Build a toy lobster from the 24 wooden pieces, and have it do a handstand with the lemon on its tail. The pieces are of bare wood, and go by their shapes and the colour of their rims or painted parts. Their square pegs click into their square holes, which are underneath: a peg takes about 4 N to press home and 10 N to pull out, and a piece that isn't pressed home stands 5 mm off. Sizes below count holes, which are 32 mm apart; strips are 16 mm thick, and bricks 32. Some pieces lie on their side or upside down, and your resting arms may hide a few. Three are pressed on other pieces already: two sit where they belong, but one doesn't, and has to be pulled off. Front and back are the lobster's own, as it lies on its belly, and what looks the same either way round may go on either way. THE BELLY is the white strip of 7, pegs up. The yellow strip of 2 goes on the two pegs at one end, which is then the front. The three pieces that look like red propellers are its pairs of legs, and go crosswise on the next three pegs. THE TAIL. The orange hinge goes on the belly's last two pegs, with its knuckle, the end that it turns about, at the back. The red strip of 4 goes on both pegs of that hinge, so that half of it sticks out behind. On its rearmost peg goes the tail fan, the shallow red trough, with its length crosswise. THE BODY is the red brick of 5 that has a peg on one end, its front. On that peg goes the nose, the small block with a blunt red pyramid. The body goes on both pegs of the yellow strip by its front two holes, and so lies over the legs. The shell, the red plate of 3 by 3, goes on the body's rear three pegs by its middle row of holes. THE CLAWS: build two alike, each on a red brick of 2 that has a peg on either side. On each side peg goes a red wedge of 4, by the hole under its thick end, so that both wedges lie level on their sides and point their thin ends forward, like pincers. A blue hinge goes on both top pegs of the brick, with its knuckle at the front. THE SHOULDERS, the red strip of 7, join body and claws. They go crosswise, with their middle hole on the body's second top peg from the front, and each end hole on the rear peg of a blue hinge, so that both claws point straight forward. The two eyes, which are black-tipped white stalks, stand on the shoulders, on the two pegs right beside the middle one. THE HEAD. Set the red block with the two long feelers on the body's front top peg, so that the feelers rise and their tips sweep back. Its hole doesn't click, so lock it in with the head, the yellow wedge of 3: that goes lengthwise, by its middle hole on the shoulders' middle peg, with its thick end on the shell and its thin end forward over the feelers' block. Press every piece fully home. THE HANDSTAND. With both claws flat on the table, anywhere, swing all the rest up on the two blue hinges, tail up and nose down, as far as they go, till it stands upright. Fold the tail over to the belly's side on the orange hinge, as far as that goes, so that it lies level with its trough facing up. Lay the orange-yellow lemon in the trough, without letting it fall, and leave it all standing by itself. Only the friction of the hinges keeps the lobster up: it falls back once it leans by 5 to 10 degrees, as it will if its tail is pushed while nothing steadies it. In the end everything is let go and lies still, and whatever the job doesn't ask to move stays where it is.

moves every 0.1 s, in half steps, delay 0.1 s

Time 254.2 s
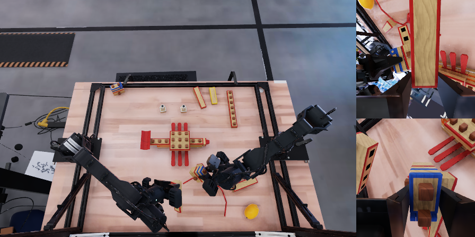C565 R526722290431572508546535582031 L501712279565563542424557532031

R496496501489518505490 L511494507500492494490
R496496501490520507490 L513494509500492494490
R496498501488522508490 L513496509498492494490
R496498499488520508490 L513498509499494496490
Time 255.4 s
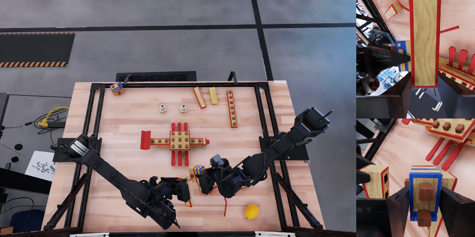C565 R524720290427566519563553557031 L508712283565558549426563524031

R500500500497506503490 L508506506
R500500500497506503490 L508506506
R498498501495506504490 L506504506
R498500501495506504490 L506506505
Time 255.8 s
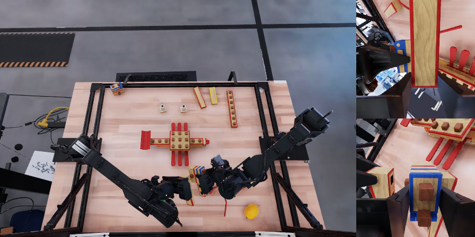C565 R523720290426565520564556553031 L509713284565558549426563523031

R499498502497506503490 L506506505
R499498502497506503490 L506506505499500498490
R500500500 L503504503
hold
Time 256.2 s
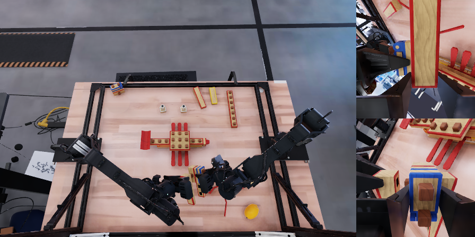C565 R523720290426564521564558550031 L510714285565558549426563523031

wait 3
L504502501
L507506502498498499490
L507506502
L506504500
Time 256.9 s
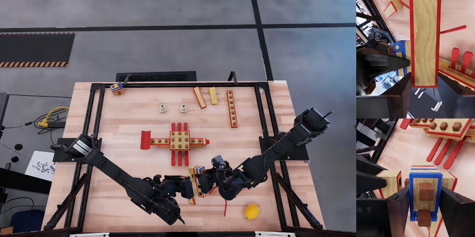C565 R523720290426564521564559549031 L511715285565558549426564522031

L504504501
L505504503
L505504503
L503504503
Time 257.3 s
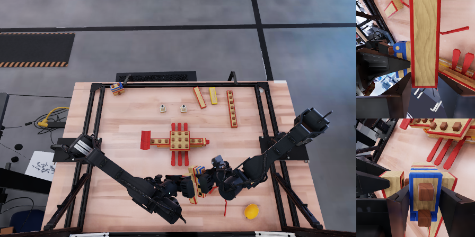C565 R523720290426564521564559549031 L512715286565558549427564521031

L505504503
L505506503
L506506505
L506508506
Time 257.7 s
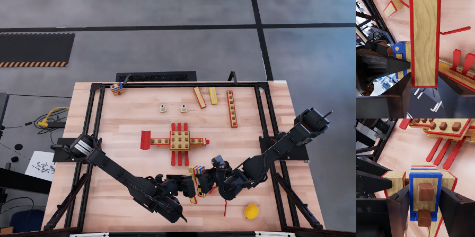C565 R523720290426564521564558550031 L513716286565558549427564522031

L506506506
L506508506
L507508508
R498496499 L509508508
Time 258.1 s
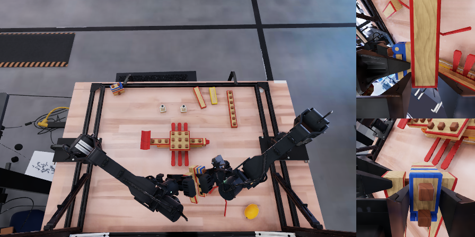C565 R524721290427564522565557550031 L514717287565558548426564522031

R498496499 L506506505
L504506505502500499490
R499496498 L504508505
R499496498 L504510507
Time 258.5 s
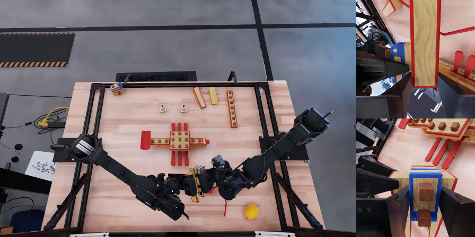C565 R524721290426564522565558550031 L514718288566558549427564522031

L504508507
L504508507502498499490
R498496499 L505510509
R498496499 L505512509
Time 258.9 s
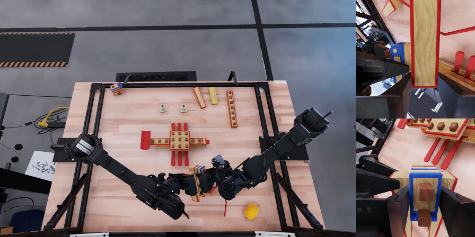C565 R524721290427565522565557550031 L515719288566557549427565523031

R498496499 L502510508
R497494497 L505510509
R497494497 L505512511502498499490
R497492497 L506516513
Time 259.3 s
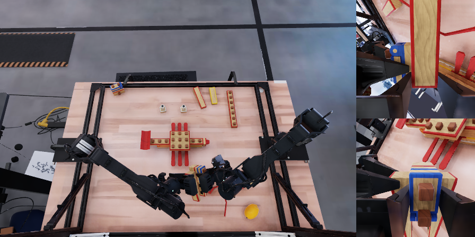C565 R524722291428565523566556550031 L515720288566556549428565523031

R494492495 L500500500500500500490
R494492495 L500500500
R494490495 L501504504
R497492497 L502506506
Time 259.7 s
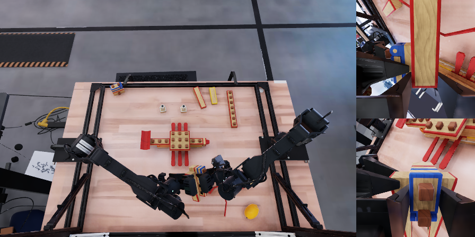C565 R524722290428565522566556550031 L515720288567556549428566523031

R497492497 L502506506
R497490497 L504504505
R497492497 L496492501499498502514
R497492497 L489480499497498505512
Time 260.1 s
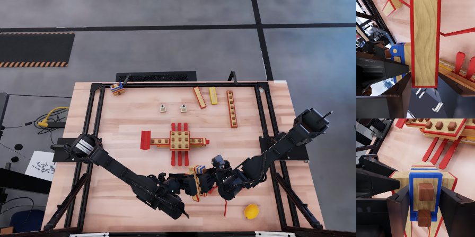C565 R524722290427565522566556550031 L515719288567556549428565523031

R495492497 L492486500497500505511
L498494499
L499500498
hold
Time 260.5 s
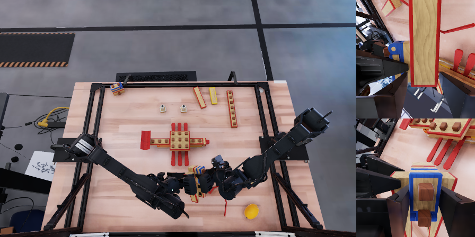C565 R523720290426564521564559549031 L514717288565558549426564522042

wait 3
L486492494500498500500
L471480486498496499500
L466478492495496497500
L469482501495494497500
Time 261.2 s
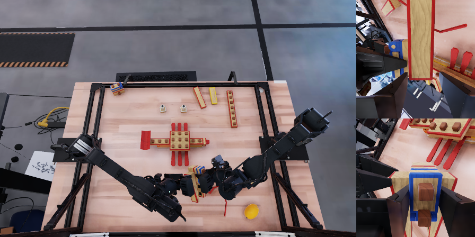C565 R523720290426564521564559549031 L511715287564559549426564520042

L474492510496494499500
L476496511496494499500
L479498515496494499500
L480500517493492498500
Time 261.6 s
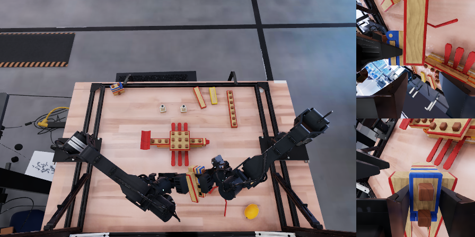C565 R523720290426564521564559549031 L505713288563559550426566515042

L483502520493492498500
L485504519493492498500
L485504519493492498500
L485502519493492498500
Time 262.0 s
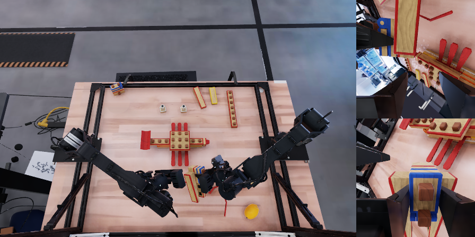C565 R523720290426564521564559549031 L502714292561561551426567509042

L491502511
L493502511498496499500
L490502514498496499500
L490504514
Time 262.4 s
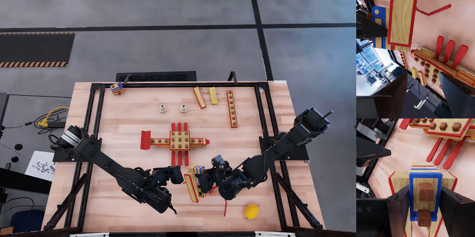C565 R523720290426564521564559549031 L500714295560562551427568504042

L494502508498498499500
L495500506498498499507
L495500506498498501507
L495502510498496501505
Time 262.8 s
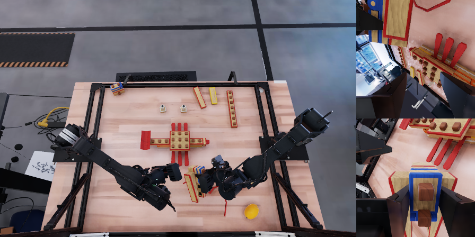C565 R523720290426564521564559549031 L499714296559562552427569502046

L494502508496496499500
L492502509
L495500506
hold
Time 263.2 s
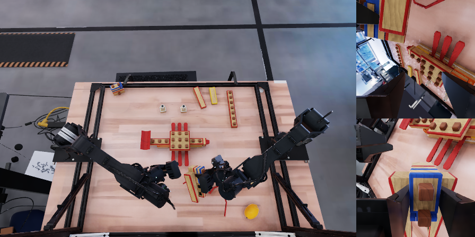C565 R523720290426564521564559549031 L498715298558563552427569499049

hold
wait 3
L501500504
L503504518499494502500
L504508541495490504500
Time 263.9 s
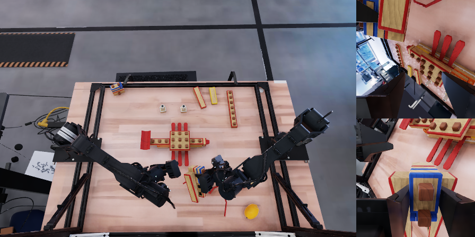C565 R523720290426564521564559549031 L498715299558563552427569498049

L506512561492484507500
L505518578490480507500
L500520596486476508500
L494524611484472509500
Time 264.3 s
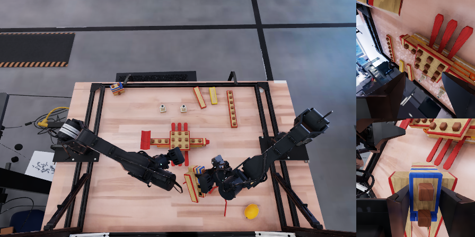C565 R523720290426564521564559549031 L499717312549568554425565486049

L487524623481470508500
L477526630480466508500
L466528636475464508500
L455526639473460506500
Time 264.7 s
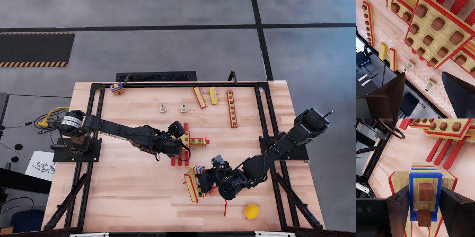C565 R523720290426564521564559549031 L496722337532578553428557460049

L442528639472458504500
L431526636471456500500
L419524631470456497500
L410522624469456495500
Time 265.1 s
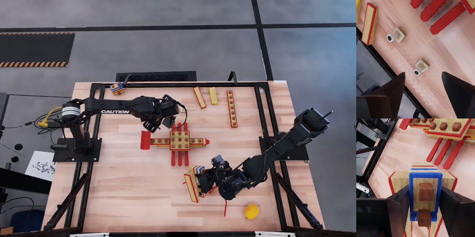C565 R523720290426564521564559549031 L483727365516589544444544430049

L401520614470454492500
L394518603471454488500
L390516592473454485500
L390512579474456485500
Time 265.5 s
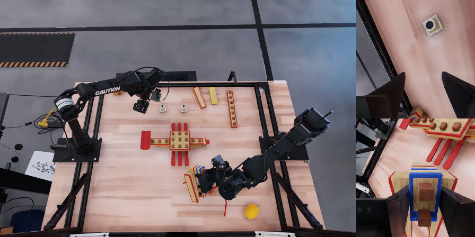C565 R523720290426564521564559549031 L463731388510595529473530409049

L393508566476456482500
L394506555477458480500
L398504548481460479500
L405502537485464479500
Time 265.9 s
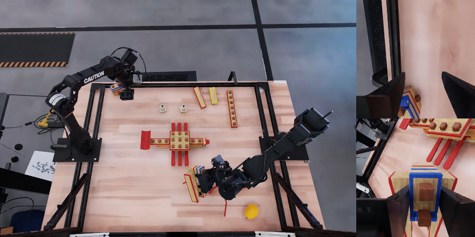C565 R523720290426564521564559549031 L442733401515597517505516401049

L411500531488464481500
L420498524490468482500
L430498517493472483500
L441498512493476485500
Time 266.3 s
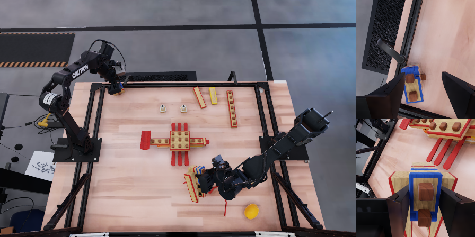C565 R523720290426564521564559549031 L424733407525596514530506405049

L454498508495482489500
L468498504497488490500
L480498502498492494500
L492498500
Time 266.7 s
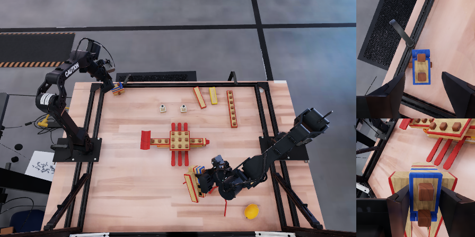C565 R523720290426564521564559549031 L416732409530594514541500409049

hold
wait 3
R500502506503488491490
R500504515509476481490
R499504517509470476490
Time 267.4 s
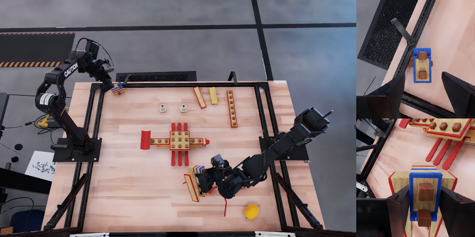C565 R523720291428566519564555553031 L415732409531594514542500409049

R499502517509468476490
R499504517508470477490
R499504517508470477490
R501506516509470476490
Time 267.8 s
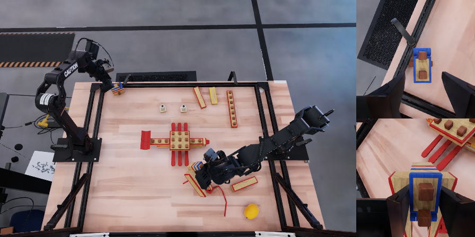C565 R523721294438578508560541569031 L415732409531594514542500409049

R501508516510470478490
R501512516510470478490
R499514517508470477490
R499518517508470477490
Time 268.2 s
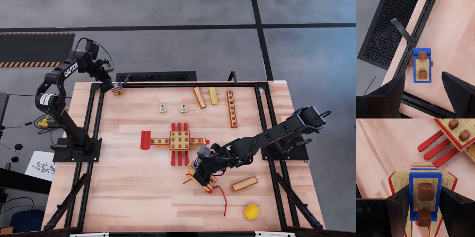C565 R524723297450587501550528582031 L415732409531594514542500409049

R500520519508470477490
R501524516509470476490
R500524515508472479490
R501516510506482486490
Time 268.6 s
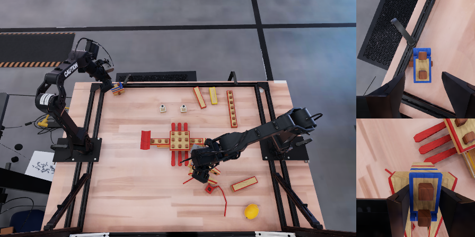C565 R524727301466594496536516592031 L415732409531594514542500409049

R499516511504482486490
R500520513505480484490
R500522513506480486490
R500522513506480486490
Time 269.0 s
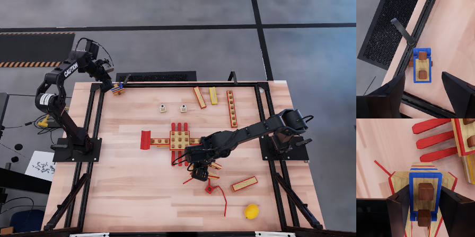C565 R524731303477597496524510597031 L415732409531594514542500409049

R500522513505480484490
R500522513505480484490
R500514506503488491490
R499514504502490493490
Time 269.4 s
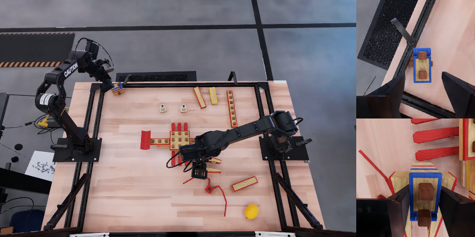C565 R524735306488599497512505599031 L415732409531594514542500409049

R500514506502490493490
R500516508504490493490
R500514506504490493490
R499514504502492493490
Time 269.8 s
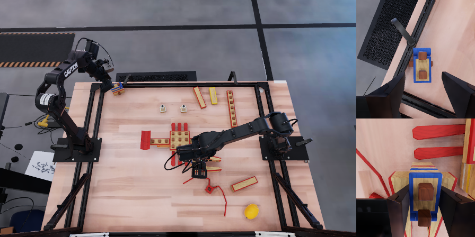C565 R524738307493600498505503600031 L415732409531594514542500409049

R499512504502492493490
R499508504501494496490
R501508502
R501508502
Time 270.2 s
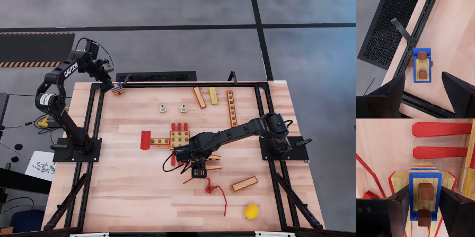C565 R524740308497600498501502600031 L415732409531594514542500409049

R501510502
R501510502501500498490
R500510500
R500510500499498498490
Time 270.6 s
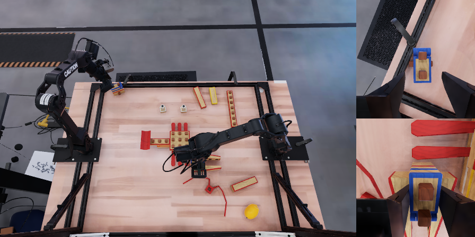C565 R524742308498600499501501600031 L415732409531594514542500409049

R501510502
R500510500500498500490
R500510500
R501512502501498498490
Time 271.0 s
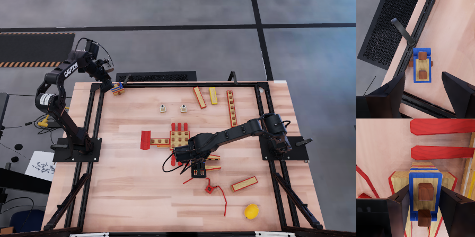C565 R524744308498600499500501600031 L415732409531594514542500409049

R501512502
R500506500
hold
hold
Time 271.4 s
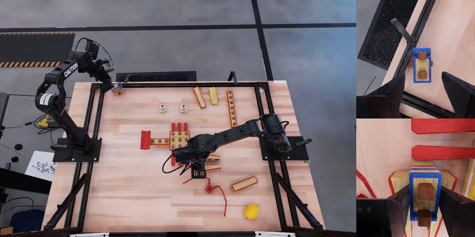C565 R524746308499600499498501600031 L415732409531594514542500409049

hold
R500504500
R501508502
R501510502
R500506500
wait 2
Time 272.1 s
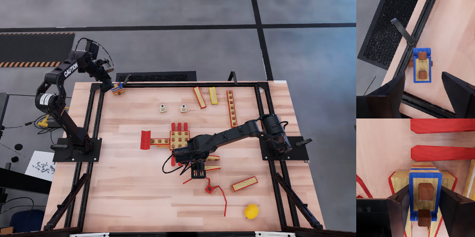C565 R524747308499600499499501600031 L415732409531594514542500409049

hold
R502500499501500498519
R502500499501500498519
R500500500500500500517
hold
